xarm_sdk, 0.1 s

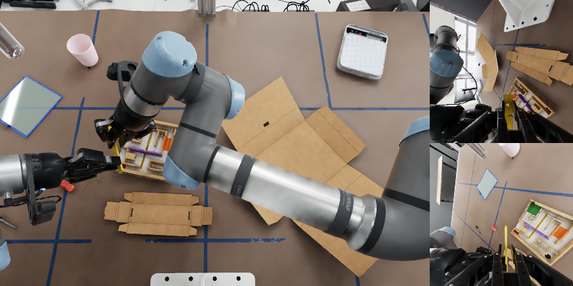R 420 205 174, -19 54 -82, 27 -77 -57, 25. L 370 207 168, 27 -77 -57, -19 54 -82, 22. Camera 189 -20 792, 35 -1 -94, -1 -100 1
right.set_servo_cartesian([420.3, 205.0, 174.2, -145.2, 0.2, 19.5])
right.set_gripper_position(241)
left.set_servo_cartesian([370.0, 207.2, 168.1, -125.0, 0.0, -160.5])
left.set_gripper_position(211)

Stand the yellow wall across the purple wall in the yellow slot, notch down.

right.set_servo_cartesian([418.7, 207.8, 170.0, -145.2, 0.3, 19.5])
right.set_gripper_position(3)
left.set_gripper_position(1)
